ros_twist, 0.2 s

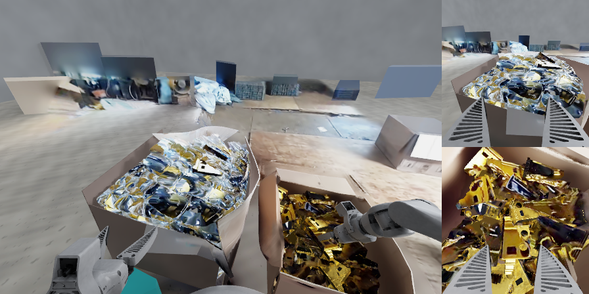R 509 -462 347, 43 -3 -90, 9 -99 8, 95. L 341 266 630, 94 1 -35, 1 -100 -1, 119. Base. Camera 36 27 1073, 86 -1 -50, 0 -100 1

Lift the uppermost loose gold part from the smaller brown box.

right_twist: {linear: {x: -0.005, y: 0.000, z: -0.006}, angular: {x: 0.00, y: 0.00, z: 0.00}}
right_gripper: {position: 0.097}
left_twist: {linear: {x: 0.000, y: 0.000, z: 0.000}, angular: {x: 0.00, y: 0.00, z: 0.00}}
left_gripper: {position: 0.119}
cmd_vel: {linear: {x: 0.000, y: 0.000}, angular: {z: 0.00}}
